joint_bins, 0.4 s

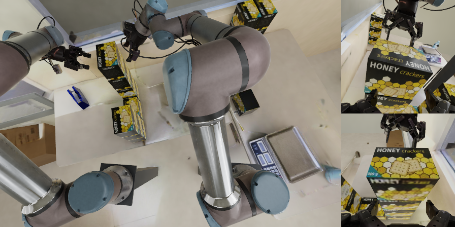R joints 112 -43 76 -128 -50 99, 626 254 469, -13 62 -77, 98 21 0, 88. L joints 117 -47 83 -95 -140 -72, 584 442 466, -1 -83 -56, -94 -19 28, 88. Camera 83 1 1175, 29 4 -96, -1 -100 -4

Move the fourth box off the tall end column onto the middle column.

130 131 127 124 128 131 255 125 129 132 121 127 124 255
